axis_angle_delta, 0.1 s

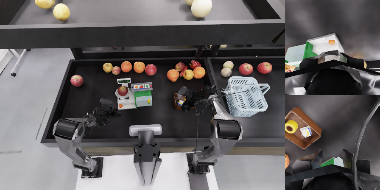R 321 -260 205, 20 26 -94, -78 62 1, 43. L 347 194 130, 65 -22 -72, 30 95 -1, 35. Camera -160 -4 1084, 54 0 -84, -3 -100 -2

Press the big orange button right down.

right position: 0.0 0.0 0.0; gripper: 4.4
left position: -3.2 1.4 2.1; rotation: 0.15 0.99 0.04 0.7; gripper: 4.0
